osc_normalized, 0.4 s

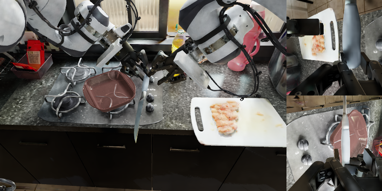R 464 10 231, 6 70 -71, 7 70 71, 46. L 521 49 191, -27 -67 -69, 7 70 -71, 29. Camera -103 0 713, 70 7 -71, 7 -100 -3

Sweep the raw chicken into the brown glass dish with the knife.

[0.006, 0.074, -0.084, 0.000, 0.000, 0.000, -0.04, -0.001, -0.001, 0.000, 0.000, 0.003, 0.002, 1.00]
